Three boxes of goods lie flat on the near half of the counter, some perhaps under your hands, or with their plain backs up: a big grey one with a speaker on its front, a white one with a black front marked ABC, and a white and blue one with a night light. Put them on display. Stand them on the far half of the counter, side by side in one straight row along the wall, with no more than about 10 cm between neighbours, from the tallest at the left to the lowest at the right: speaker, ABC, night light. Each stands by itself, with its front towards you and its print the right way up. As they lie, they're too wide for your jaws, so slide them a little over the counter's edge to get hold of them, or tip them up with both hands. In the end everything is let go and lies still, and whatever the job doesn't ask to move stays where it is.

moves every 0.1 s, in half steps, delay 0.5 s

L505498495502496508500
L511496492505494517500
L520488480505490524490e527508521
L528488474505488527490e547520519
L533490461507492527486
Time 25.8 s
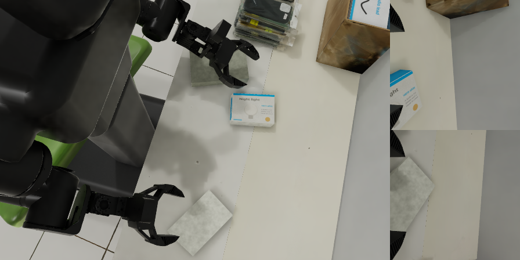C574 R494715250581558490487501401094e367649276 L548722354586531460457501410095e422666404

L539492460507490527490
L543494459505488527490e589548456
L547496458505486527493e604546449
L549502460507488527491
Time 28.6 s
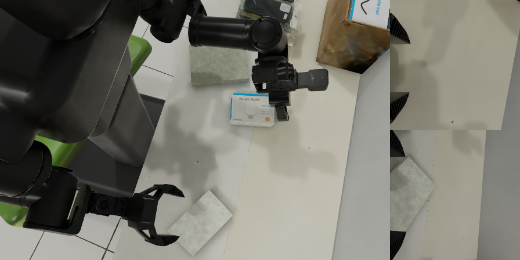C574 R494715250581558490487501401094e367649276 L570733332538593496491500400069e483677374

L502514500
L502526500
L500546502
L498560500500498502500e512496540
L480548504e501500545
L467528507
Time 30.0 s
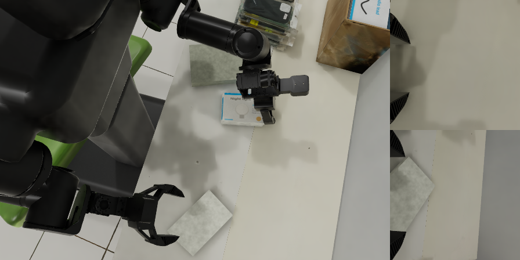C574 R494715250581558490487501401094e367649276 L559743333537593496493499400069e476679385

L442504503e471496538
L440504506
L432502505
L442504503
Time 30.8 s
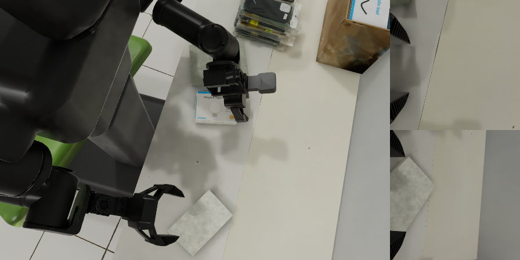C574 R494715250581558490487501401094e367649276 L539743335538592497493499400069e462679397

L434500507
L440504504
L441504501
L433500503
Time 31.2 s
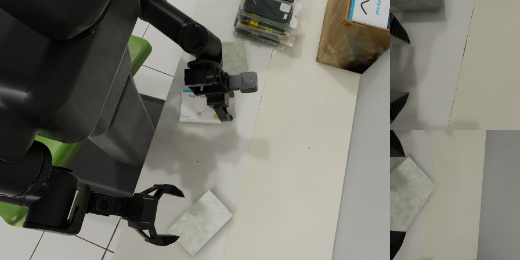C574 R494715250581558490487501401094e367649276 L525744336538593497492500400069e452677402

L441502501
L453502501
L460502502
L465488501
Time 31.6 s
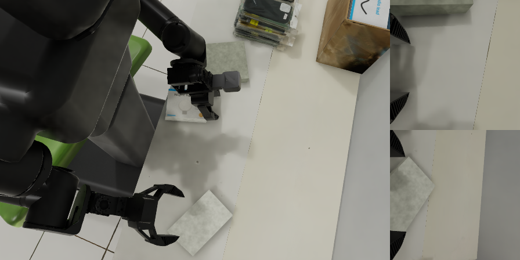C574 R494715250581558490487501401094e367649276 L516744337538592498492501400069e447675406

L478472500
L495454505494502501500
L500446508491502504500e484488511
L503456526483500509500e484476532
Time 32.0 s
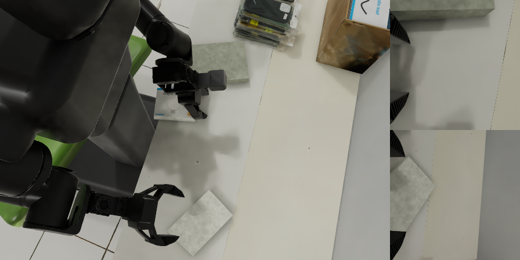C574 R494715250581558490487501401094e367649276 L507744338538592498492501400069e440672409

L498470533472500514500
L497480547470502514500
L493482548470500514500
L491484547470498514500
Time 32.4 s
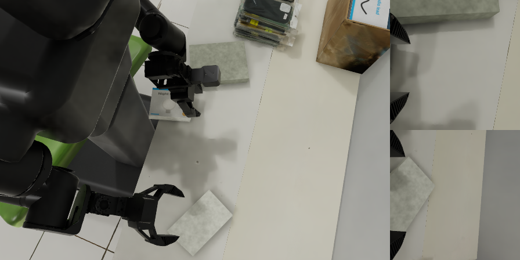C574 R494715250581558490487501401094e367649276 L503737338536593494491498400069e438670412

L487486545468498514500
L483490546468496514500
L481494549470494514500
L476496543470492514500
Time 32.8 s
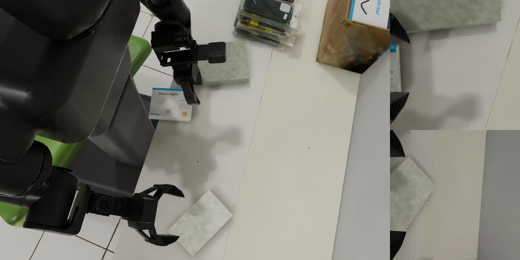C574 R494715250581558490487501401094e367649276 L502731343526593474491476403069e436662423

L472498542470490512500
L467500539468490512500
L465502540467488510500
L462506536469486508500
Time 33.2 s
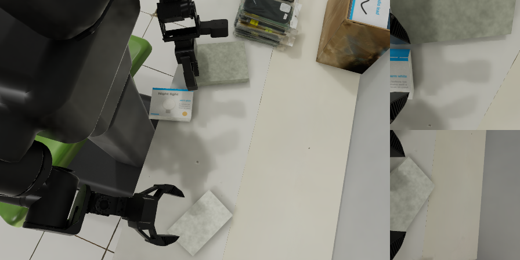C574 R494715250581558490487501401094e367649276 L498727351517584449497448414069e433648436

L459508530469484508500
L458510527469482506500
L456512525470482504500
L450516516470482502500
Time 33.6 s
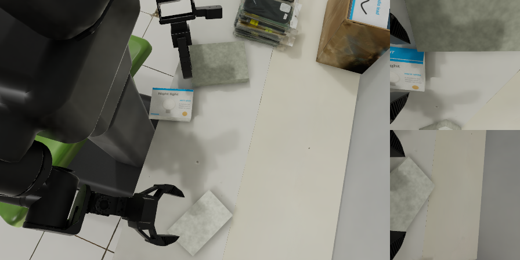C574 R494715250581558490487501401094e367649276 L494725356515572432505431428069e427639439

L449518510469480500500
L448522504469478498500
L447526500470478494500
L449532490471480489500
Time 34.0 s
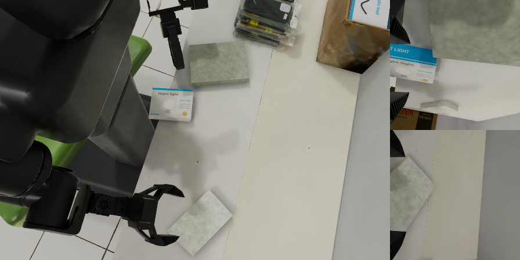C574 R494715250581558490487501401094e367649276 L487725361521554418514416448069e420635437

L450536483473480487500
L469524486484488493500
L477524484491490494500
L482520483489490488500
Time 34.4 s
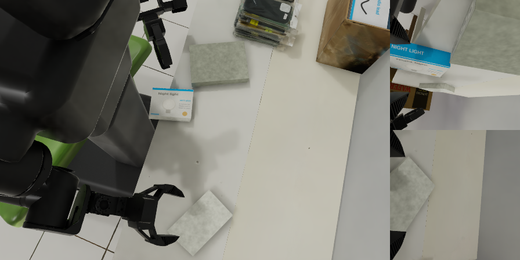C574 R494715250581558490487501401094e367649276 L477728362535533412517406471069e414637431

L473524479488490492500
L481520485490494492500
L488514490493496495500e513522493
L492512489495496495500e514518499
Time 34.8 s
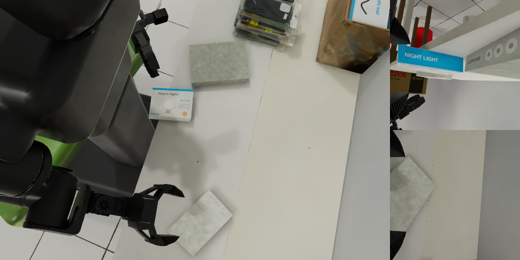C574 R494715250581558490487501401094e367649276 L469733360546517413512402487069e410644422

L490510490495498495500
L489510488495498497500
L492510489497498496500
L492508489495498495500
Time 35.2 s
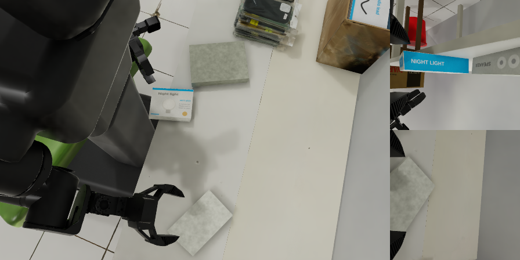C574 R494715250581558490487501401094e367649276 L465737357553507415505400495069e410650415

L492508491495496495500
L497506494e511510502
L497502496e510502510
L496502499
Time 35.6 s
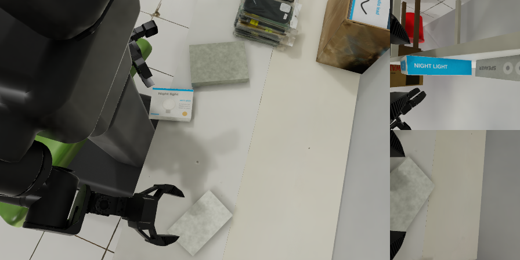C574 R494715250581558490487501401094e367649276 L463739355554503416502400498069e412653414

hold
hold
hold
hold
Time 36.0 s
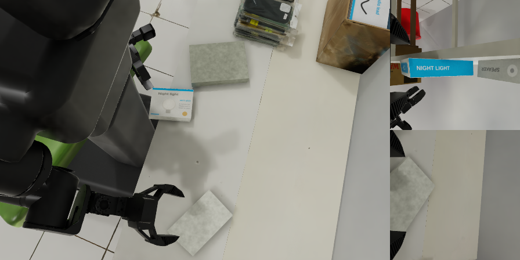C574 R494715250581558490487501401094e367649276 L463740354555500417500400500069e414656412

L505500493
L509498484
L520498469500500500492
L526498458500500500492
L530496453498500498489e512510500
L528496454498500500492e515512503
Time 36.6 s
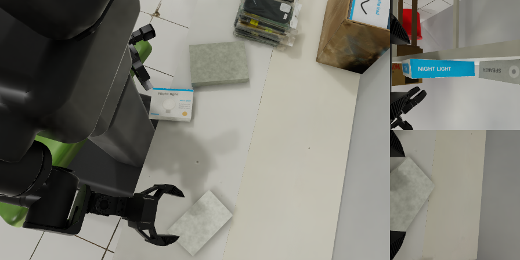C574 R494715250581558490487501401094e367649276 L463741354555500417500400500069e414656413

L519498464500502500493
L515496475
L508498488500500500460
L503498493498500500460
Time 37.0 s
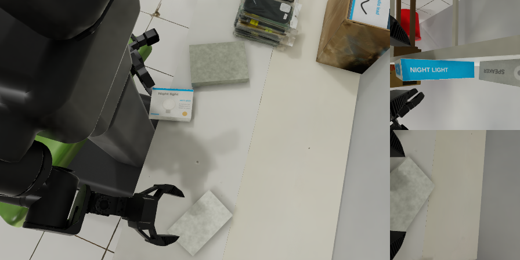C574 R494715250581558490487501401094e367649276 L467741348556501417500400499062e414657412

L499500496498500500460
L499500496500500500472
L500500498500500500474
L500500498500500500474
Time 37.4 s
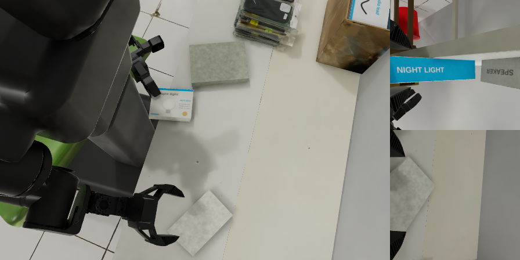C574 R494715250581558490487501401094e367649276 L471740342555500417500400499046e416658412

L498500498500500500474
L498484500
L498468500
L504448497501504496490
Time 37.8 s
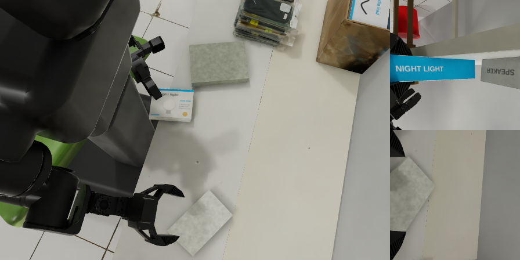C574 R494715250581558490487501401094e367649276 L471740341555500417500400500027e416658412

L507438493505508493490e494460544
L517446480511514484490e507472544
L520456468514522477490
L528462458513524475490
L534464457515524475490
L539466451515524473490
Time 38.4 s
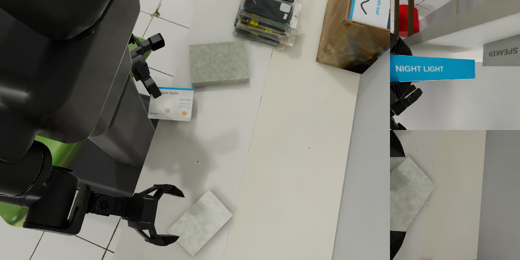C574 R494715250581558490487501401094e367649276 L472732341553501415498400498027e415654416

L543468449515524473490
L546472444513522475490
L546472442513522475490
L531480461507516482490
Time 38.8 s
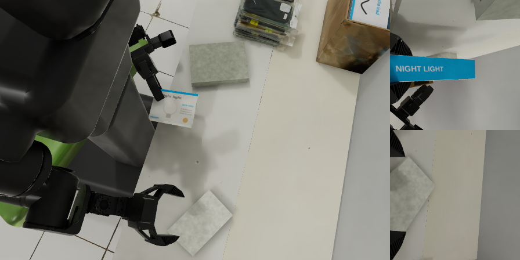C574 R494715250581558490487501401094e367649276 L475726334541503409483402489027e418651423

L533480461507514482490
L535486450513518481490
L537480458509516482490
L537482458509516482490
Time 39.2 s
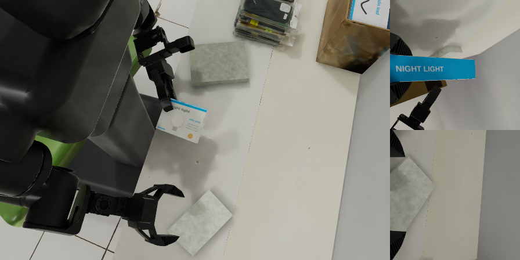C574 R494715250581558490487501401094e367649276 L483722324526509404464409481027e425654426

L539488450513518481490
L538482454507514482490
L538484454507516482490
L541492447513518481490
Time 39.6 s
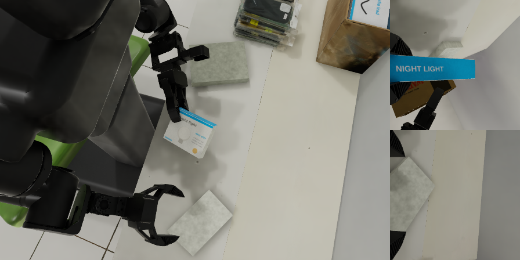C574 R494715250581558490487501401094e367649276 L490719315517514402451415480027e433659426

L544484453509514482490
L541484451509516482490
L542492445512518479490
L543488451509514482490
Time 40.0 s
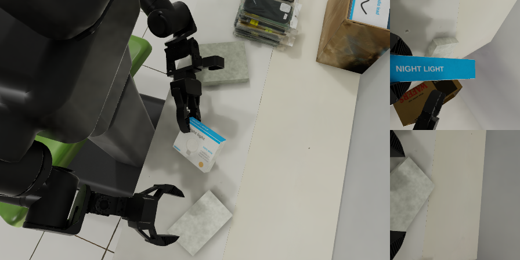C574 R494715250581558490487501401094e367649276 L496718307507520402439423480027e443664424

L539490451509516484490
L543496447513518481490
L541490451509516482490
L539492451509516482490
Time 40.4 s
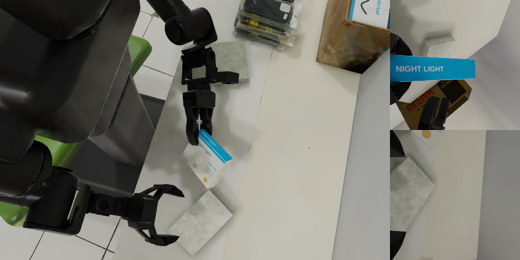C574 R494715250581558490487501401094e367649276 L505717296498530405426435481027e456670418

L543500447512518479490
L537494452507516482490
L535494452509516484490
L541504449515520481490
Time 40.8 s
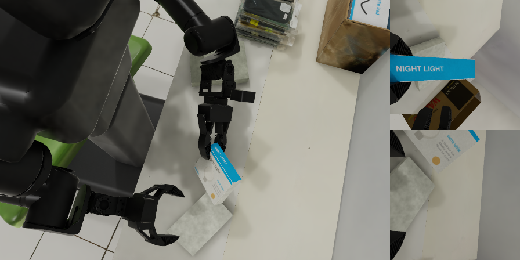C574 R494715250581558490487501401094e367649276 L511716287492537407419444485027e469674411

L534494455509516484490
L536498456509516482490
L539508451514520479490
L531498459509514484490
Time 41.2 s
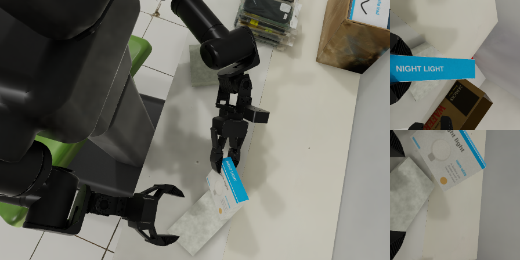C574 R494715250581558490487501401094e367649276 L519717278487545412411455491027e482674401

L529500462509516484490
L535512459514520479490
L528500464509514484490
L525502471509514486490
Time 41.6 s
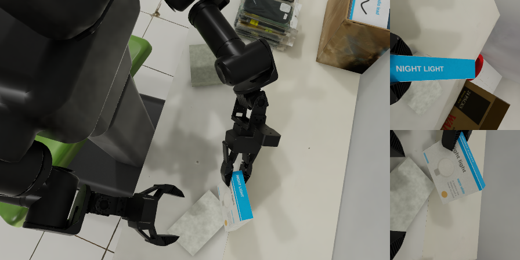C574 R494715250581558490487501401094e367649276 L527719268482556419405470500027e495671389

L525514473513516483490
L522504469509516484490
L518506476507514486490
L519508482509512486490
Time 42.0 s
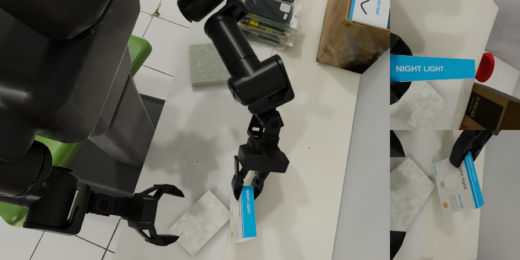C574 R494715250581558490487501401094e367649276 L532720261481563425402480508027e504667380

L515506483508510488490e527468470
L511504486506510491490e524470477
L515504491506508491490
L510502488505508493490
